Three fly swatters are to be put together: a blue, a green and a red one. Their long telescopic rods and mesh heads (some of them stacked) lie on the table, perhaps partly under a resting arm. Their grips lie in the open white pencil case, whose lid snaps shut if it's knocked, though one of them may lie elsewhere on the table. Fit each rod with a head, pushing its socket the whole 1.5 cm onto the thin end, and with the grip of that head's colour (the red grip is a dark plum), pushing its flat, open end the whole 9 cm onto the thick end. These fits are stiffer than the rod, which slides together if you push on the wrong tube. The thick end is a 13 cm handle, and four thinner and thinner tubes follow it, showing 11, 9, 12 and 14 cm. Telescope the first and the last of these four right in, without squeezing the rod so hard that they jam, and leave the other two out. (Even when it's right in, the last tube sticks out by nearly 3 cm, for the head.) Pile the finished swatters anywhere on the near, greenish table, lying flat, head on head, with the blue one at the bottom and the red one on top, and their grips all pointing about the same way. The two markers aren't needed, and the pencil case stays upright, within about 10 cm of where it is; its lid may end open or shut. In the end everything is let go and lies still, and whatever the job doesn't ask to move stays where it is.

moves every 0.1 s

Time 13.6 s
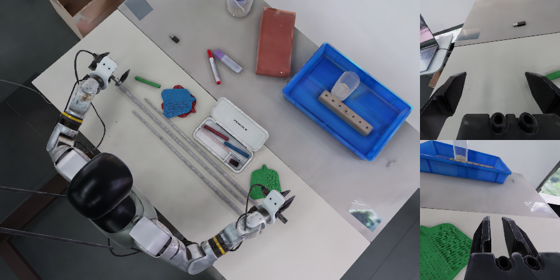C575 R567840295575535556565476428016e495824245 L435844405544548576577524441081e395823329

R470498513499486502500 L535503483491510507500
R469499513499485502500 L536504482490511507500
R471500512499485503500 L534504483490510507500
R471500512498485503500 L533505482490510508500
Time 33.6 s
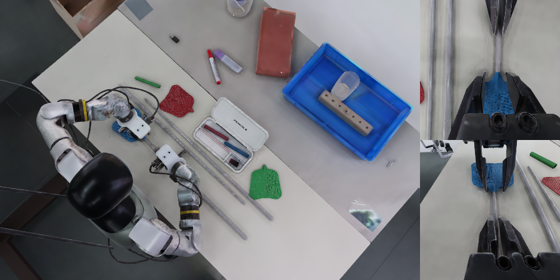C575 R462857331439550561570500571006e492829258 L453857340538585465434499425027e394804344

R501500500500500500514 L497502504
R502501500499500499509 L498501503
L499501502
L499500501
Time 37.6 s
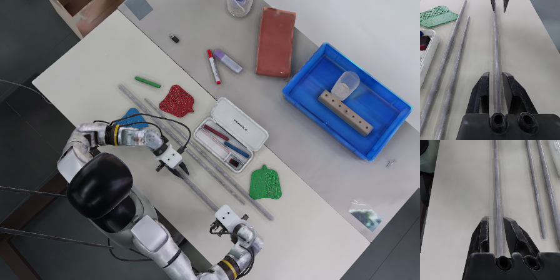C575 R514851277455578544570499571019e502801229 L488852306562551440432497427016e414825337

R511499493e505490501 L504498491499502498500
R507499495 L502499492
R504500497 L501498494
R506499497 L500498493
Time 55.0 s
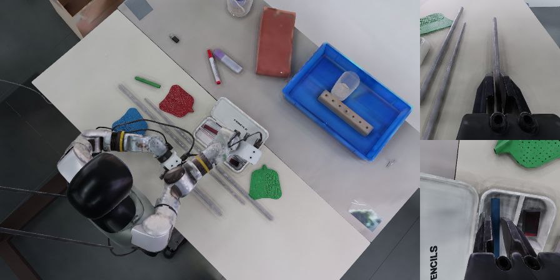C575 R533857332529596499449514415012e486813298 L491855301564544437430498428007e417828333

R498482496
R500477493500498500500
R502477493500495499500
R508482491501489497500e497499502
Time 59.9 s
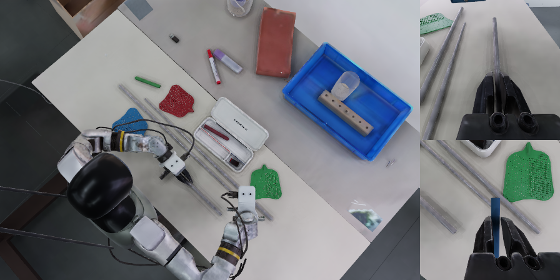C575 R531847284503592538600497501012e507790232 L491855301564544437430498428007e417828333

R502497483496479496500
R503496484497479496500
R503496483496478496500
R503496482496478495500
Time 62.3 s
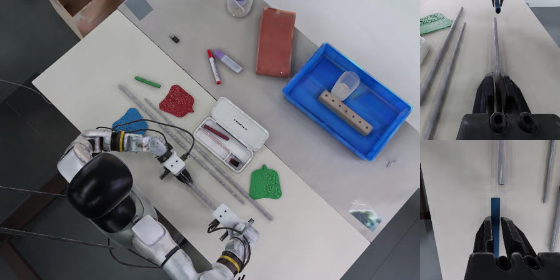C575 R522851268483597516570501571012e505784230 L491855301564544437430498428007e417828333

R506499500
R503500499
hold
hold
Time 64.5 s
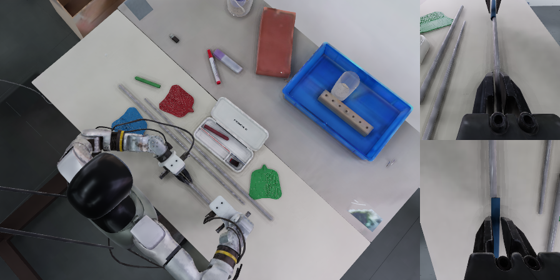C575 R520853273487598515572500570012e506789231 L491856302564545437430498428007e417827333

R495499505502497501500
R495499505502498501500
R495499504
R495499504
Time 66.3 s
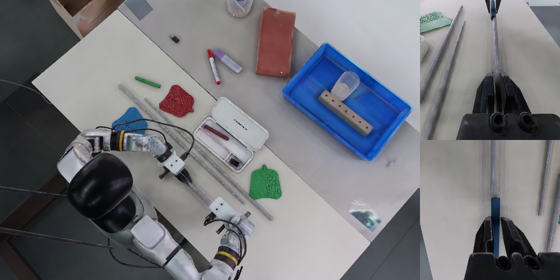C575 R520853273484597517569499572012e506788231 L491856302564545437430498428007e417827333

R516491482
R517490482498503499500
R516491485499503498500
R514491486499503498500
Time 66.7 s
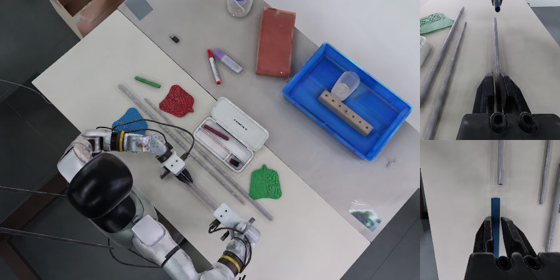C575 R522850268482597517569500573012e505784230 L491855302564544437431499428007e417828333

R510496491498503498500
R507499498499503497500
R504503500498503498500
R501506498497503498500
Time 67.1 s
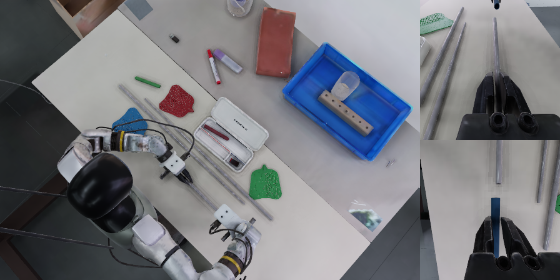C575 R523849269483597519569498572012e505783230 L491855301564544437430499428007e417828333

R503505496497503498500
R503504494496503498500
R505503494496503498500
R506503493496503498500
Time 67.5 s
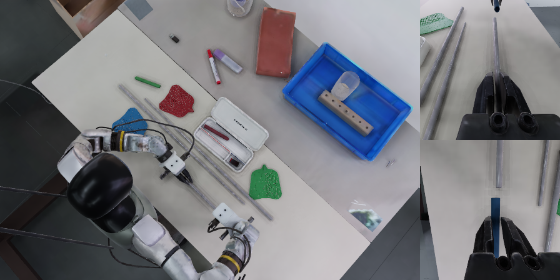C575 R522850270483597518569499572012e505784230 L491855301564544437430499428007e417828333

R507502493497503498500
R507502493497503498500
R506502494498502498500
R504501496
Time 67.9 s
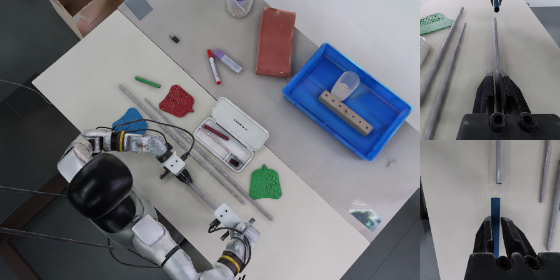C575 R523850268484597517570500571012e505784230 L491855301564544437430499428007e417828333

R502500498
hold
hold
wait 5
R498504505
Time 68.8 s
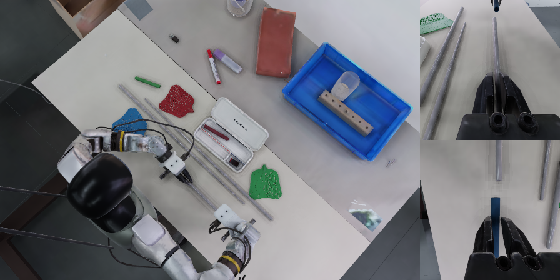C575 R523850268485597516571499571012e505784230 L491855301564544437430499428007e417828333

R496508510
R494510512
R492507506
R493503504
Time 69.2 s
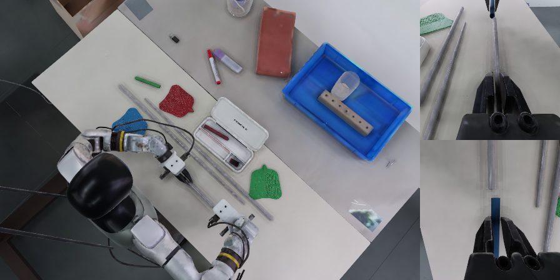C575 R523852272486598517571498570012e506788231 L491855301564544437430498428007e417828333

R493501503
R493501505
R493501505
R494500506
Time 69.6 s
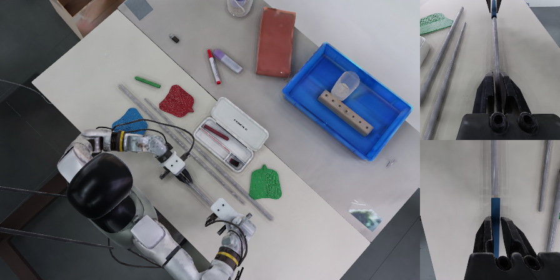C575 R521853272485598516571499570012e506788231 L491855301564544437430498428007e417828333

R493501507
R492501508
R493501506
R494501505501498502500
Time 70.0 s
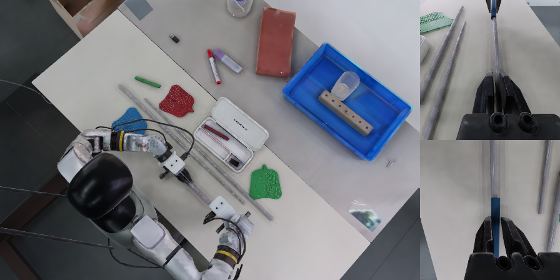C575 R520853273486598515572500570012e506788231 L491856302564545437430498428007e417827333

R495501506503497503500
R495500506503497503500
R495500505503498502500
R495499505502498502500
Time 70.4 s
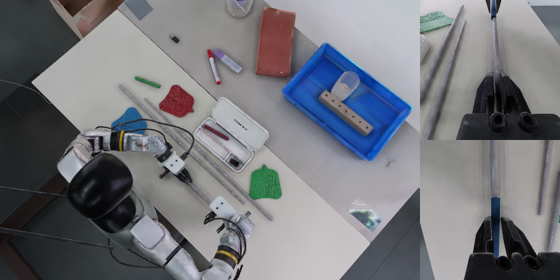C575 R520853274485598515571500570012e506789231 L491856302564545437430498428007e417827333

R495499505502498502500
R495499504502498502500
R496500504
R496499504
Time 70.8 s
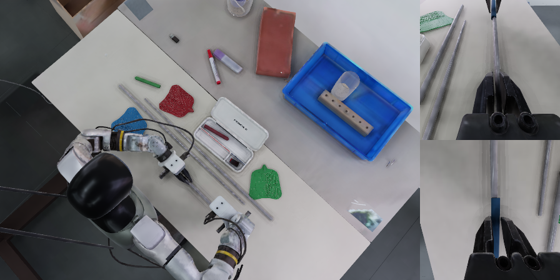C575 R520853274485598516571500570012e506789231 L491856302564545437430498428007e417827333

R496499504
R496499504
R496499503
R496499503
R496499504
R496499504
R496499503
R496499503
R496499503
R502499497
R508498492
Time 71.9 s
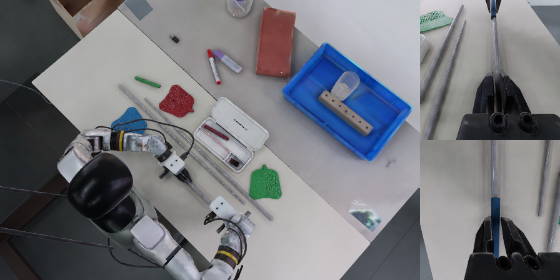C575 R520853274484597517570499572012e506789231 L491856302563545437430498428007e417827333

R512494486501500500500
R515491482
R517490481497503497500
R517491485498504497500 L499501501
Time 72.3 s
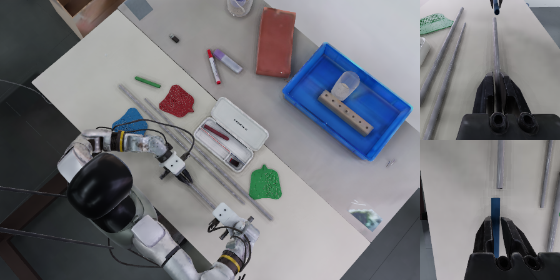C575 R522850269481597518568500573012e505785230 L491855301564544437430498428007e417828333

R515492485497504497500
R510496490497503497500
R506500496498503497500
R503503499498503498500
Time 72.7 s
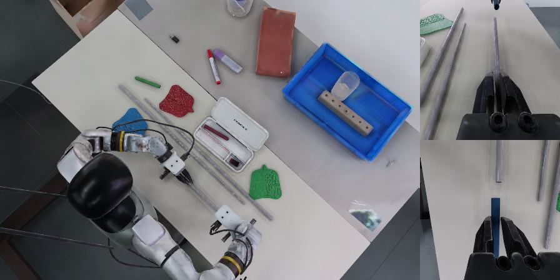C575 R523849268483597518569499572012e505783230 L491855301564544437430499428007e417828333

R501505499497503498500
R503505496496503498500
R504504493496502498500
R506503493496502498500
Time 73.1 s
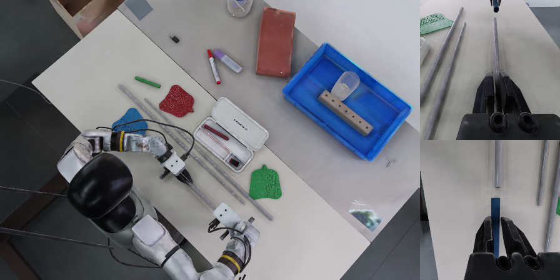C575 R522850270482597519569499572012e505784230 L491855301564544437430498428007e417828333

R506502493496502498500
R506502493496502498500
R506502492496503498500
R505501493497502498500
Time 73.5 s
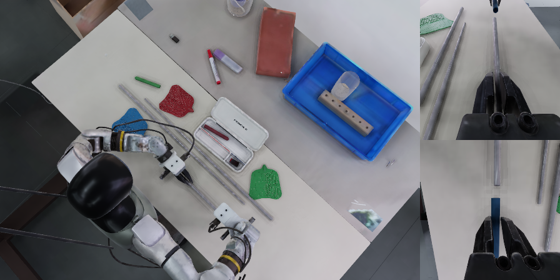C575 R523850269483597518570499572012e505784230 L491855301564544437430498428007e417828333

R503501495
R503500498
R502499500
hold
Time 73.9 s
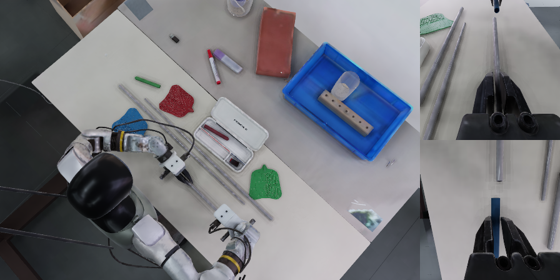C575 R523850268484598516570500571012e505783230 L491855301564544437430498428007e417828333

hold
hold
hold
hold
R497504506
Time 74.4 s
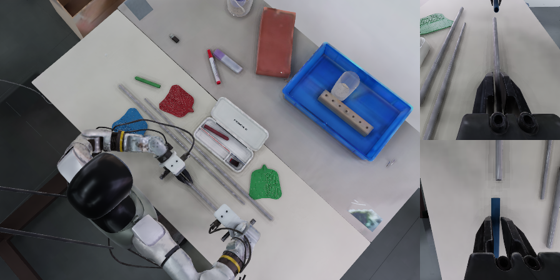C575 R523850268485598516571499571012e505784230 L491855301564544437430498428007e417828333

R494507511
R493508511
R493506505
R494502503
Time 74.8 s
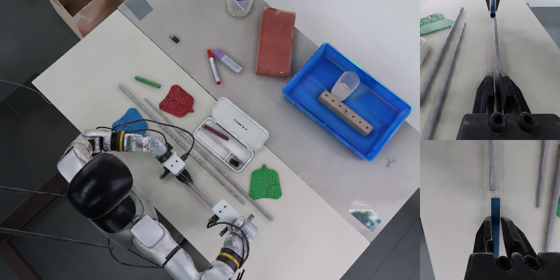C575 R522852272485598517571499570012e506787231 L491855301564544437430498428007e417828333

R494501503
R494502504
R495501504
R495500505
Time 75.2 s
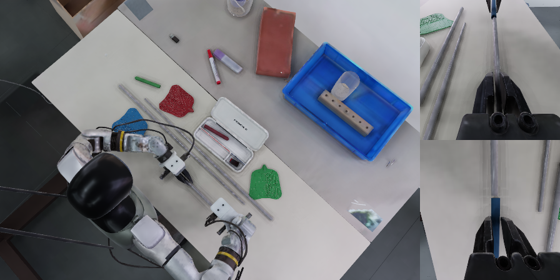C575 R520852272485598516571500570012e506787231 L491855301564544437430498428007e417828333

R494501506
R493501507
R494501506
R494501505503498502500
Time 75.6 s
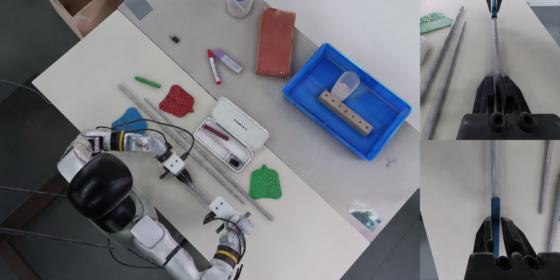C575 R520852273486598515572500570012e506788231 L491856302564545437430498428007e417827333

R495501506505496504500
R495501505504497504500
R495500505503497503500
R495499505502498502500
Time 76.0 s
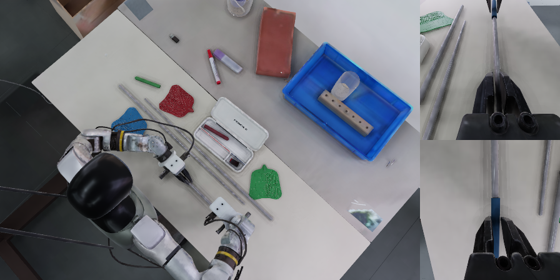C575 R520853273484597517571500570012e506788231 L491856302564545437430498428007e417827333

R496499505502498502500
R496499505502498502500
R496499505502498501500
R496499505502498501500
